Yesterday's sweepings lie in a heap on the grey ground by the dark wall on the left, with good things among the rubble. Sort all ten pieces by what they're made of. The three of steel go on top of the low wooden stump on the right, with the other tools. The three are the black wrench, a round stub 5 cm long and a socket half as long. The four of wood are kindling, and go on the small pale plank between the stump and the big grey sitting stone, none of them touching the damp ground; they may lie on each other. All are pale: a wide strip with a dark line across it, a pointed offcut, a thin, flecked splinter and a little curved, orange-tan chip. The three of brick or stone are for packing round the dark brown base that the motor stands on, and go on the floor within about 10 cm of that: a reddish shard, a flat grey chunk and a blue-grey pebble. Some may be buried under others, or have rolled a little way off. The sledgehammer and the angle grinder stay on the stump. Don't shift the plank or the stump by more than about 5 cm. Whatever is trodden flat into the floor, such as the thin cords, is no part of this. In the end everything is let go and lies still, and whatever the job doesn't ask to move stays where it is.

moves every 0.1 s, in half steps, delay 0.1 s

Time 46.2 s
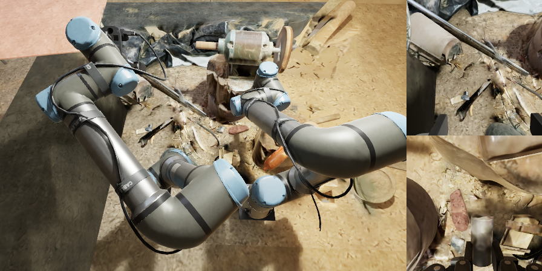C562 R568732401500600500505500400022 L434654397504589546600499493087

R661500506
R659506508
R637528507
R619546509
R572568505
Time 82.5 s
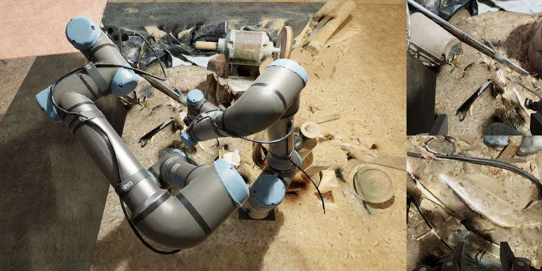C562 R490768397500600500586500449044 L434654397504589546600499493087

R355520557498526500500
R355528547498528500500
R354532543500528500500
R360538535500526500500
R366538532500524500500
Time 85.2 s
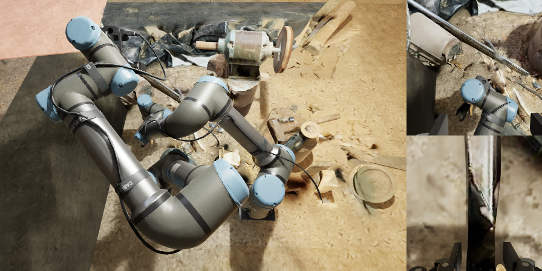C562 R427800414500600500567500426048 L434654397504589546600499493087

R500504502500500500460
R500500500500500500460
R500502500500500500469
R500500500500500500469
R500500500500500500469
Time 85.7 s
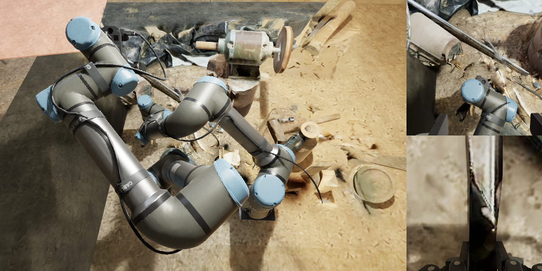C562 R427800415500600500567500426031 L434654397504589546600499493087

R500482500
R500464500
R500430502
R498410502
R510388501
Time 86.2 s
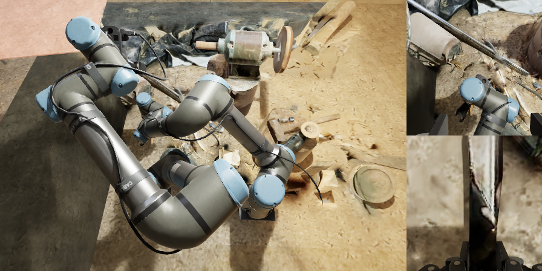C562 R427793414500600500567500426031 L434654397504589546600499493087

R522380501
R552396499
R570420498
R582452497
R574464499
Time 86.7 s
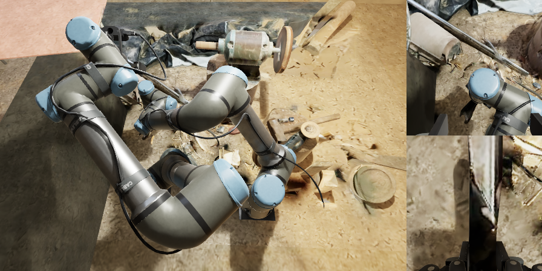C562 R437772414500600500567500426031 L434654397504589546600499493087

R544482501
R516488501
R498494502
R498496500
R498496500
R498496502
R498496500
R498496500
R530480500500504500490
R562464498
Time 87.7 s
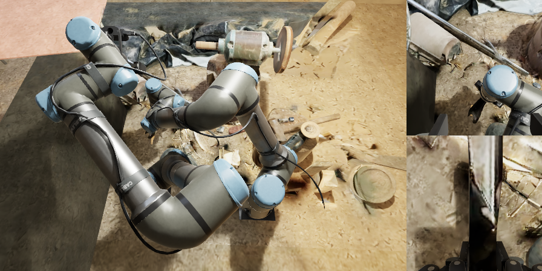C562 R445769414500600500567500426031 L434654397504589546600499493087

R606444495500516500490
R624438494500526502490
R642434491502534502490
R646438491502534502490
R651442486502532500490
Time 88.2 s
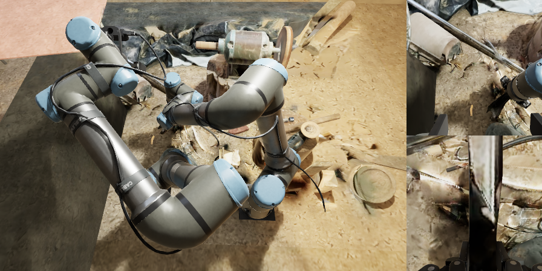C562 R471757412500600500553500415031 L434654397504589546600499493087

R651446486500534500490
R653452482500534500490
R653456482500534500490
R653460478500532500490
R653460478500534500490
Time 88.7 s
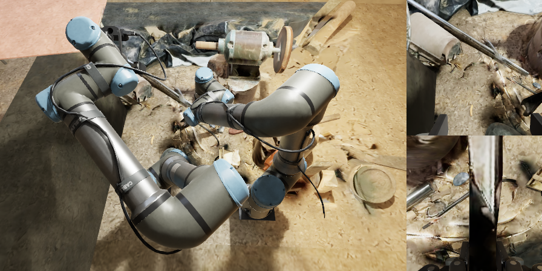C562 R506746408500600500529499404031 L434654397504589546600499493087

R655460478502534502490
R655458480502534502490
R655462484500530500490
R655464486500526500490
R658472494500516500490
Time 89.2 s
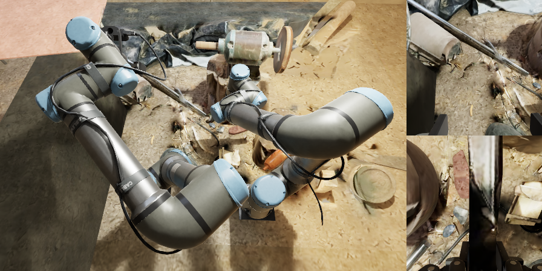C562 R542737403500600500503500400031 L434654397504589546600499493087

R658476502502506500490
R659484514
R658484522
R656492532
R655498538
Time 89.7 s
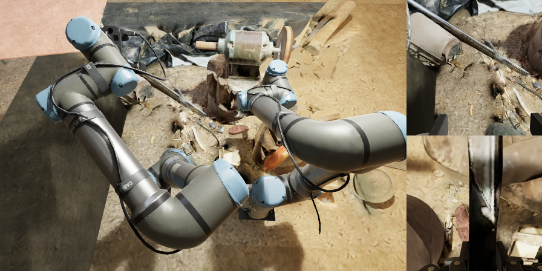C562 R579733405500600500499500400031 L434654397504589546600499493087

R653504544
R651506545
R631524540
R612544535
R569566522
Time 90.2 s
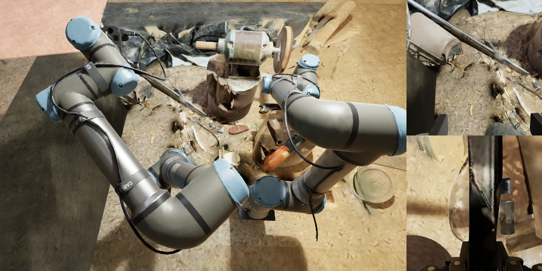C562 R612736415500600500499500400031 L434654397504589546600499493087

R539574514
R510568503
R506558500
R502536498
R500526500
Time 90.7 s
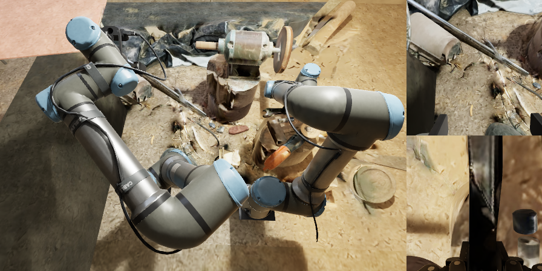C562 R619751417500600500499500400031 L434654397504589546600499493087

R500510500
R500504500
R500500500500500500514
R500500500500500500511
R500500500500500500511
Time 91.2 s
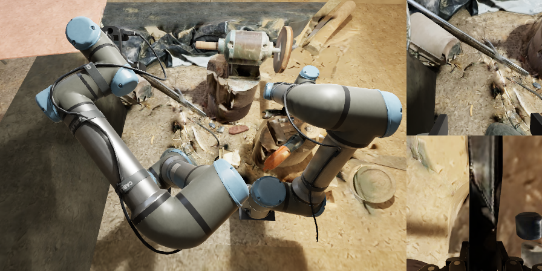C562 R619753417500600500499500400034 L434654397504589546600499493087

R500498500500500500505
hold
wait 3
R500464500
R500430500
R479394491
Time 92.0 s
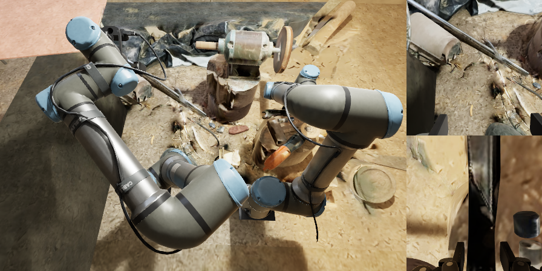C562 R619750417500600500499500400042 L434654397504589546600499493087

R459386483
R412420463500494500500
R381462449500490500500
R356498439500478500500
R358502441500470500500
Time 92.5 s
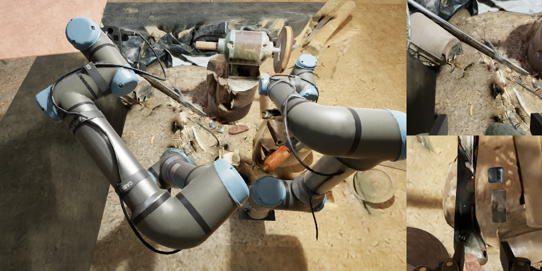C562 R602733410500600500503500400042 L434654397504589546600499493087

R355510449500462500500
R353514455500462500500
R350522467500462500494
R350528475500462500494
R351536489500462500493
